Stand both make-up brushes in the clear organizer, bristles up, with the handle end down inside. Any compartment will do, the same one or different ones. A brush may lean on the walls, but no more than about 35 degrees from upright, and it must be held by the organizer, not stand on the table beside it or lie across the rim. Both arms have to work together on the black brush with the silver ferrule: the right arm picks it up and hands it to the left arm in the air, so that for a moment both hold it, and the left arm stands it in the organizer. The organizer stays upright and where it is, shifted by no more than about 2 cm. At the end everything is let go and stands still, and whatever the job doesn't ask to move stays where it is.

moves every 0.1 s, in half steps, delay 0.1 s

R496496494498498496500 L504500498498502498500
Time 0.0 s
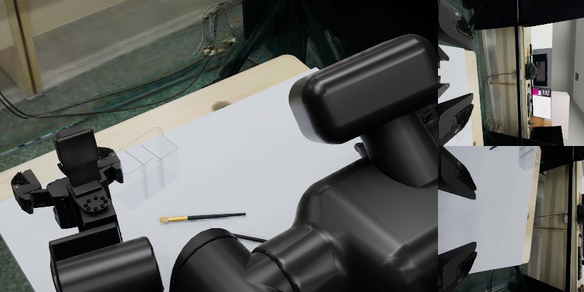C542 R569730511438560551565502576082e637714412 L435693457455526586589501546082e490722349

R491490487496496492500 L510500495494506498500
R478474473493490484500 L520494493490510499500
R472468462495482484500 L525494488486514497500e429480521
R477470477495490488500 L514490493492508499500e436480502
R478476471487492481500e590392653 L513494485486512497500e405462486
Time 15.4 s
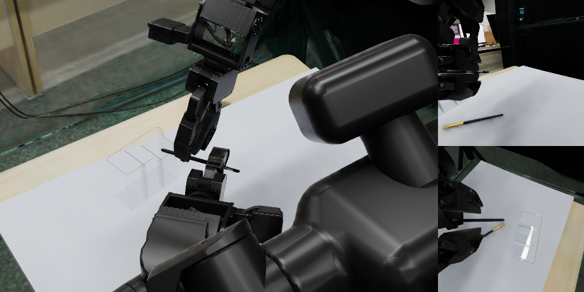C542 R488713477473592473543536583030e574625485 L502713474518537591491593464005e442686347

R515454517 L479480509491502485495
R525442522 L473472512489502481495
R521450523 L471474512493500484495
R528456524 L473474512493500484495
R538454530 L473478512489500483495
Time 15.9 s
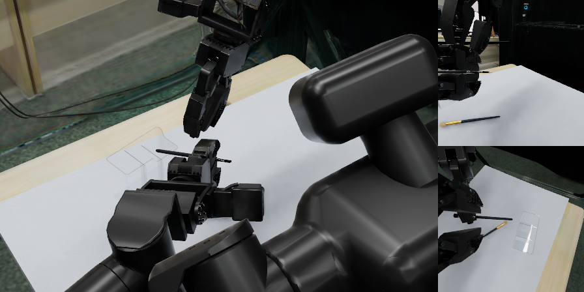C542 R493702481473592473543536583030e578620485 L498710476526542587504589455005e440682346

R542448535 L467472514491498483495
R523468523 L479480509495498490495
R523468521 L479482509493500488495
R536460526 L477480510489502481495
R540452536e521472491 L467472514491500481495
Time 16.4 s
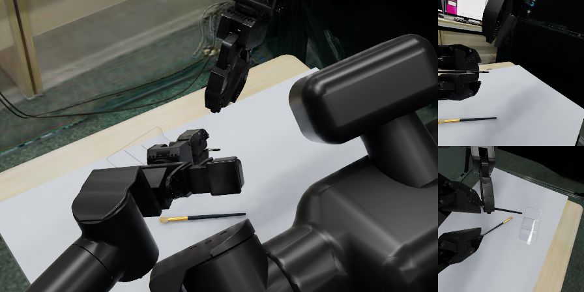C542 R502692488473593473543536583030e583617485 L494706477534546582517583447005e438679346

R532460528e513472489 L463468514487500479495
R530468524 L461466517484500473495
R517484513 L457460521484498471495
R502494504 L459462519484500469495
R498498498 L461460519484500469495
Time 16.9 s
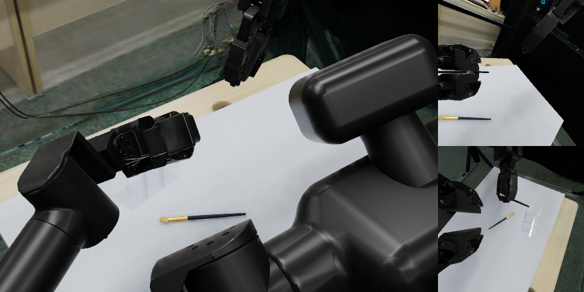C542 R509685493473593474543536583030e587613484 L485700480546549574535567435005e437676349

L459464519484500469495
Re493484490 L461470519484500469495
Re493480488 L461478519484500469495
L463482518484500469495
L463484518484500469495
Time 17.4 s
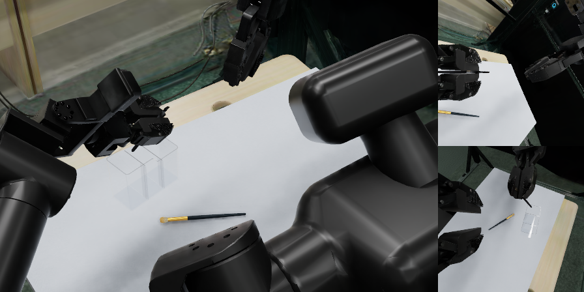C542 R508684493473593474543536583030e586611483 L477695484560545566550543425005e437677356

L465486518484500471495
L469488516484500475495
Re493482488 L477488512489500481495
Re493480486 L481488511493500484495e508508524
L483490509493500486495e507508522
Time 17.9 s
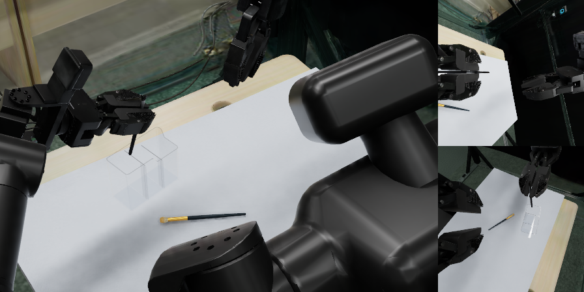C542 R508685493472592473543537583030e586610482 L470693487570539559556520420005e438678365

L484492507493500488495
L486494507495500488495
L488490507497500490495
Re493484486 L488492507495500490495
Re491482487 L488492507495500490495
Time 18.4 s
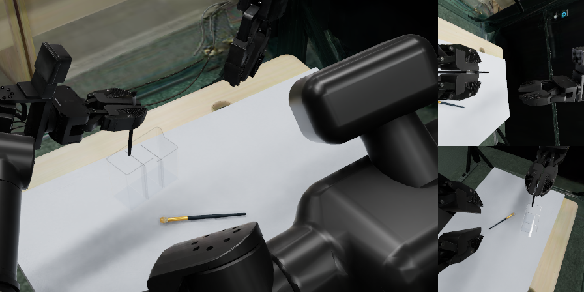C542 R508685493472592473543537583030e586608481 L467693488575535556557509418005e439679369

L492494504498500494495
L496494502
L498494502
L498494500
L498496500
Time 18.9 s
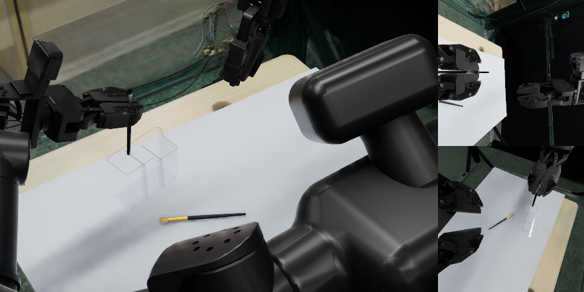C542 R508685493473592474543536583030e585607480 L466692489576534556557506418005e440679371

L498496500
hold
hold
hold
hold
R496512496502496500540 L500512500
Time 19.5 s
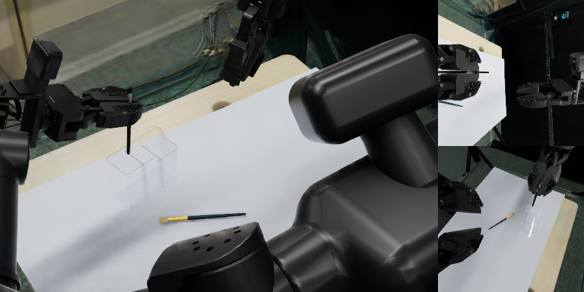C542 R508685493473592474543536583030e585606480 L465692489576534556557506418005e440679371

R491524491506492500540 L500526500
R483544479508486499540 L502552498
R478560473510480499527 L506568498498498498495
R480554473508482499515 L508562497
R480552471508482501507e486504499 L508560497
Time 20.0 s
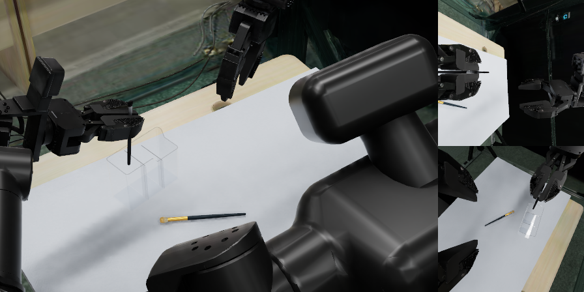C542 R505694490475594478534530589078e583608480 L465700489576533557558506419005e441682370

R476558473512480501500e482506499 L508562497
R482562471512480497500 L508566496
R480562471510482499500 L508558496
R476562471512480501500 L506548498
R478560469510480499500 L506542498
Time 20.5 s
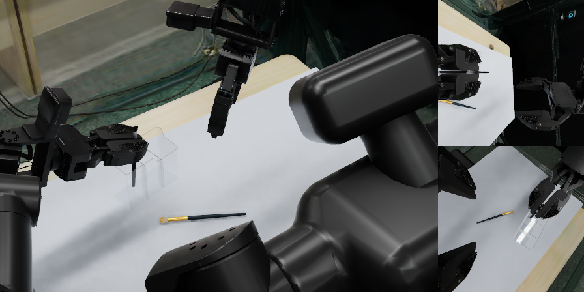C542 R499709485478596485518519596083e578611481 L466713488575533557558506419005e444687370

R478562467510480499500 L506532498
R476564471512480499500 L506526498
R480562471510482499500e472542508 L506520500
R480552473508484499500e479542509 L504516500
R484542475506486500500 L504508500
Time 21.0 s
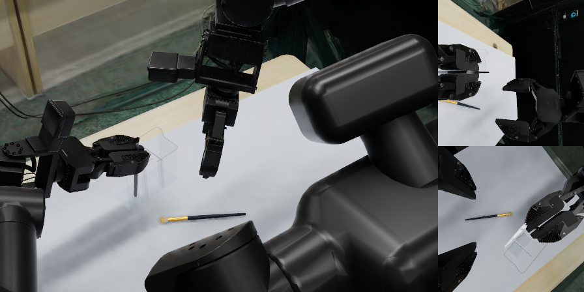C542 R494724480480598493501508600083e571618481 L466719488575533557558506419005e445689370

R485534479506488500500 L504506498
R489528485504492502500 L504506498
R491522489504494502500e495528508 L504506498
R496518492e497528508 L504504498
R495514490500496500500 L504504500
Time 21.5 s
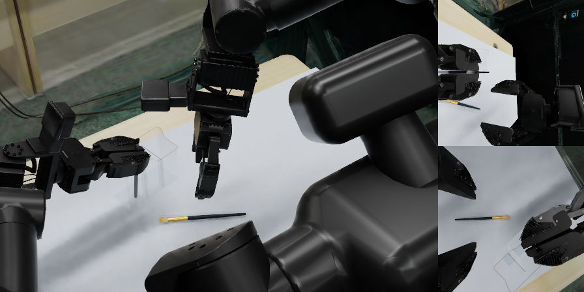C542 R491732476480598496493502600083e567624482 L466720488575533557558506419005e445689370

R496512496
R496510492502496500500
R494510492
R494512494502496500500e496526506
R496510496e501530510
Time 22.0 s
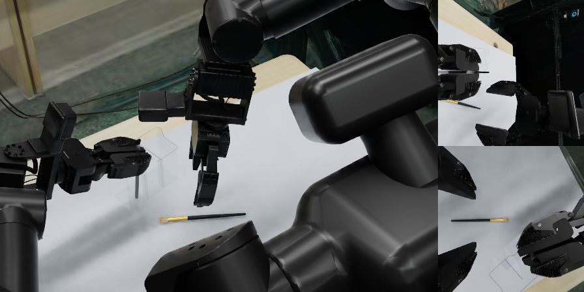C542 R489734475480598498489500599083e566626482 L467720488576533556558506419005e445690370

R500504494
hold
hold
hold
hold
R494512500500500500460
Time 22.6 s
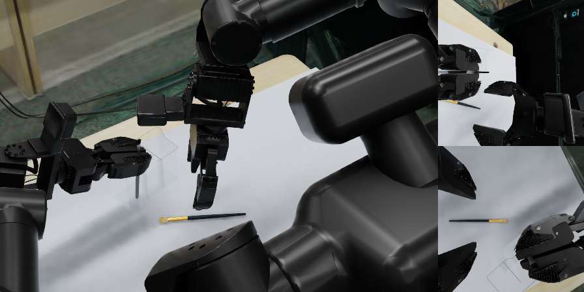C542 R489735474480598498489500599083e566630483 L467720488576533556558506419005e445690371

R486524499500500500460
R480536495500500500461
R480540497500500500473
R484536497498500498490e482542499
R488524499e490538501
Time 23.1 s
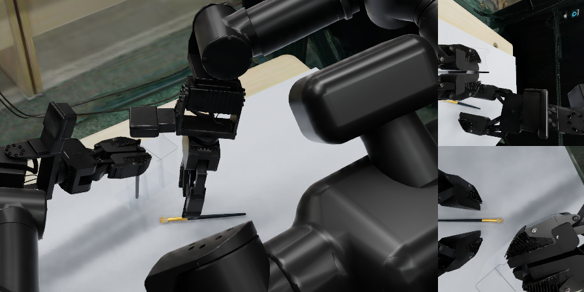C542 R485742475481598498488499599042e562634482 L467720488576533556558506419005e445690371

R490520495
R490518495
R492516495
R494514496
R496514498e500526504
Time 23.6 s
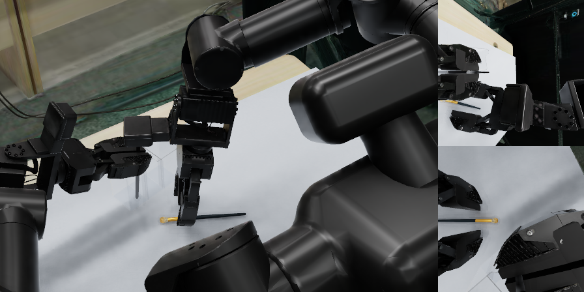C542 R483746474481598497489500599041e560641482 L467720488576533556558506419005e445690371

R498512500e502526504
R498510494
R496510498
R496510498
R496504498
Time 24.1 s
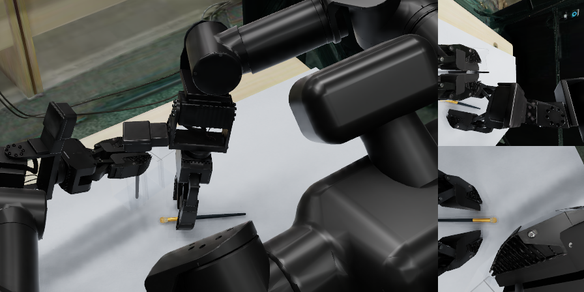C542 R483749474481598498489500599041e559645482 L467720488576533556558506419005e445690371

R500502498e504510504
Re504510504
hold
hold
hold
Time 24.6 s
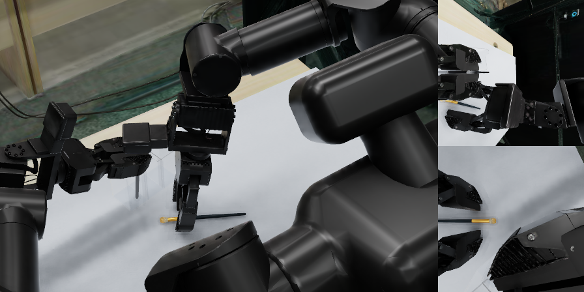C542 R482750474481598497488500599041e559646482 L467720488576533556558506419005e445690371

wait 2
R500500500500502500460 L500500500500500500525
R500500500500502500460 L500500500500500500525
R500500500500500500469 L500500500500500500520
R502502498500500500488 L500500500500500500509
R504504498500500500494
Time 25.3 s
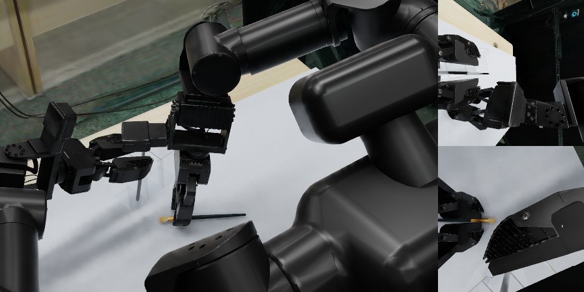C542 R482749474480598498489500599007e559646482 L467720488576533556558506419027e445690371

R502502498500500500495
R502502498500500500494
hold
R502492498 L492496493
R502480500 L483492487
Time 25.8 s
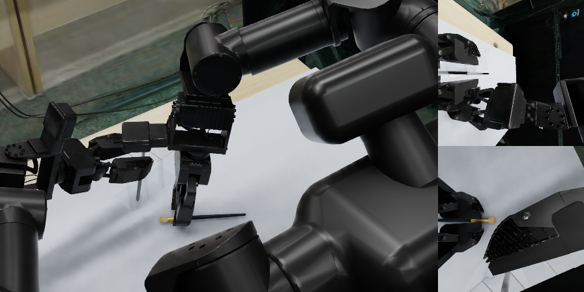C542 R482749474480598498489500599007e560645482 L467720488576533556558505419029e445689370

R498452504499498508494 L464478474
R489426511499498516494 L452466465
R489446511499500512494 L465474478
R486442507497498520494e552492525 L465466478
R487422511494496532494e584492537 L456452467
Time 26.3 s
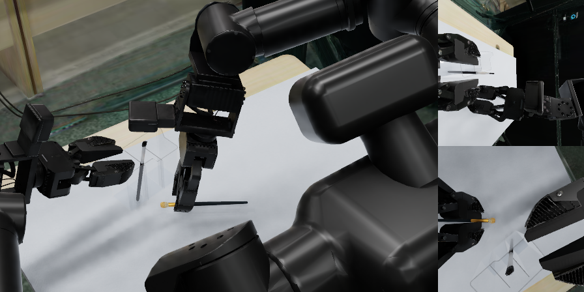C542 R483739475474596495488502599007e567641486 L459716482576533556558505419029e443687366

R485410517494498536494 L452454473
R485414509494496534494 L469468484
R486436507496496526494 L485480491
R489436511496498526494 L490488497
R487426511496498530494 L496492500
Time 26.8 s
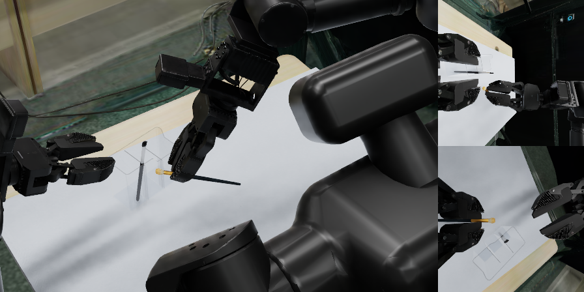C542 R480722477450586489485504599007e587640492 L452709477576533556558505419029e440683363

R489436513498498524494 L498494500
R489438509496496524494 L498494500
R489428511496496530494 L498494500
R491438517498500526494 L498494500
R491438509496498524494 L498494500
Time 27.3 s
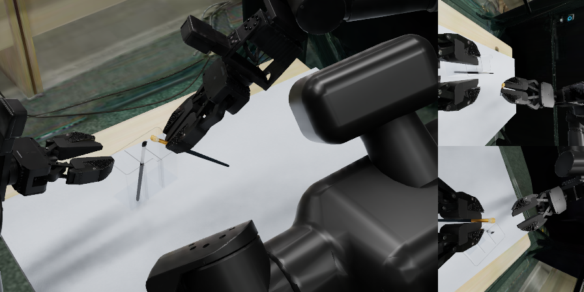C542 R479707481432571484482505598007e602641494 L452709477576533556558505419029e440683363

R489426509494496528494 L498496498
R491436515498500524494
R491440515496500528494
R487430517494496536494
R486450535494498538494
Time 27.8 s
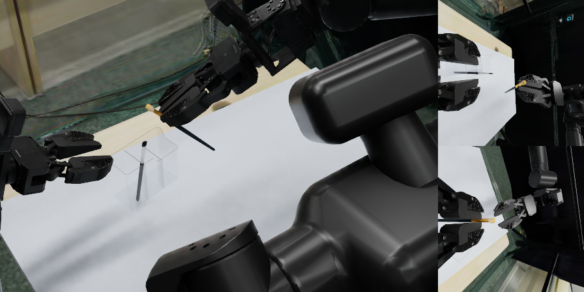C542 R476692483418552479479506597007e611645493 L452709476576533556558505419029e440683363

R482474537492498539494
R483498543490498537494
R481508549492498537494
R481512549492500535494
R483512543492500531494
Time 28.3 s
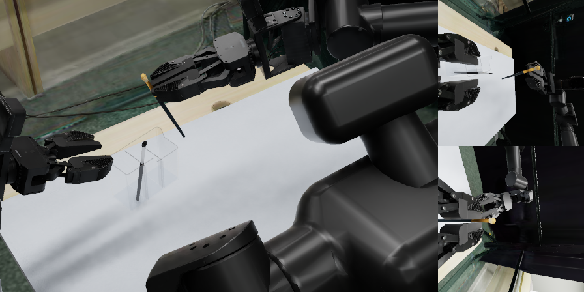C542 R472687492406520473473504596007e615657492 L452708476576533556558505419029e440683363

R488508533495500520494
R488502531497500518494
R488494527499500518494
R492500525499502514494
R493498520499500512494
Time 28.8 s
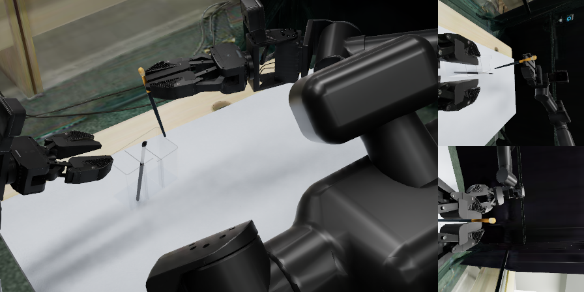C542 R469689498404501471471504596007e610667491 L452708476576533556558505419029e440683363

R493496516499500512494
R495494514501502508494
R495494512501502508494
R493490512499500510494
R493494512499500510494
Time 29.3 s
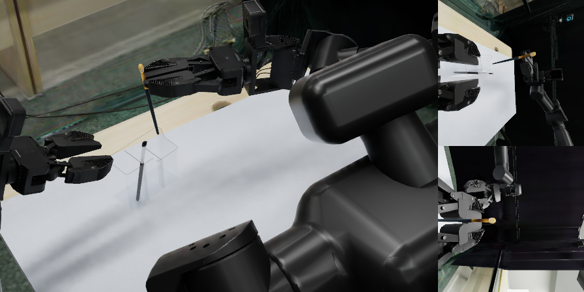C542 R468690501405493471471503596007e606672490 L452708476576533556558505419029e440683363

R497494512501500508494
R499492508
R498490506
R498490504
R498490504
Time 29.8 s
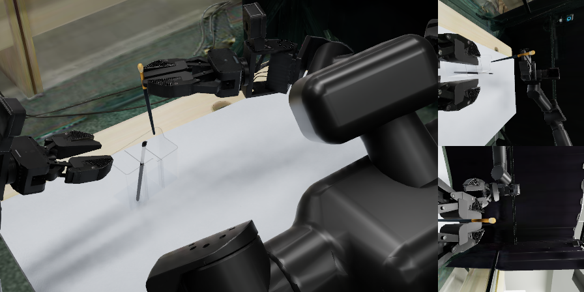C542 R467690502405490471470503595007e604674490 L452708476576533556558505419029e440683363

R498492502
R498494502
R500496500
hold
hold
